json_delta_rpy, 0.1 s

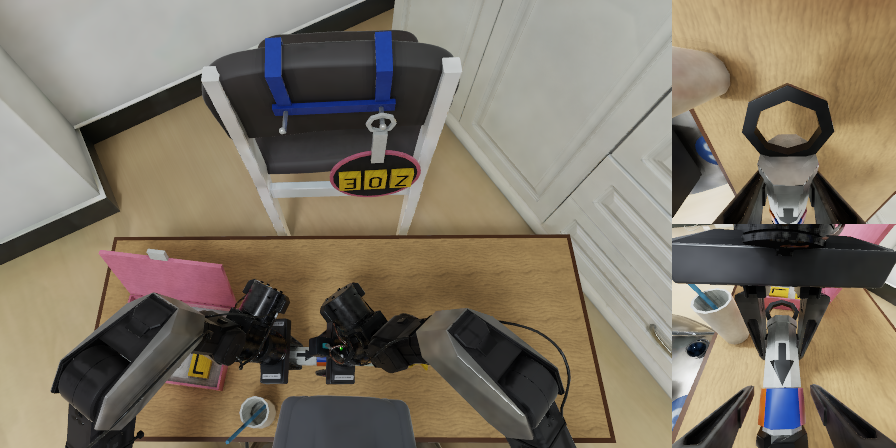R 284 49 388, 0 53 -85, 100 2 1, 55. L 284 94 382, 0 -44 -90, 100 1 0, 32. Camera 160 -1 1276, 41 3 -91, 2 -100 -2

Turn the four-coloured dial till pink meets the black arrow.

{"right": {"position": {"x": 0.9, "y": 0.7, "z": 1.1}, "rotation": {"roll": 0.1, "pitch": -0.1, "yaw": -0.1}, "grip": 0.21}, "left": {"grip": 0.20}}
